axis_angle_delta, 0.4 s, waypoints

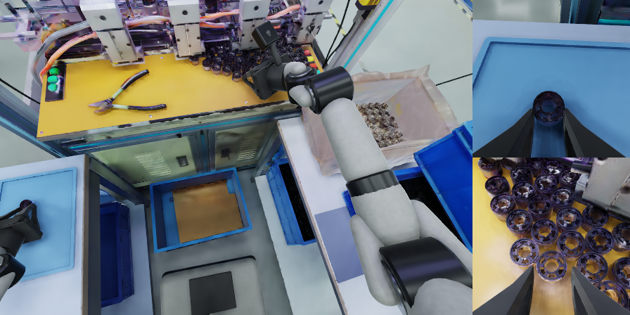R 660 -183 224, 66 42 -62, 54 -84 0, 32. L 447 443 18, 84 12 -53, 14 -99 0, 25. Camera 268 -40 652, 37 -14 -92, -16 -98 9

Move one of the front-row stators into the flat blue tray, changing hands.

right gripper: 3.2
left position: 0.2 -0.1 0.1; rotation: -0.42 -0.57 -0.70 0.9; gripper: 2.0
